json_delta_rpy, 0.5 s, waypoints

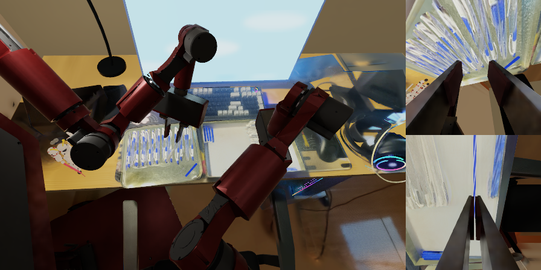R 583 -28 49, 9 -4 -99, -39 -92 0, 1. L 353 156 72, -38 -29 -88, 62 -78 -1, 34. Camera 274 -154 614, 27 43 -86, 88 -47 4

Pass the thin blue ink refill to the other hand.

{"right": {"position": {"x": -0.5, "y": 0.8, "z": 10.7}, "rotation": {"roll": 0.1, "pitch": -0.2, "yaw": 0.2}, "grip": 0.00}, "left": {"position": {"x": -0.2, "y": -0.1, "z": 0.0}}}
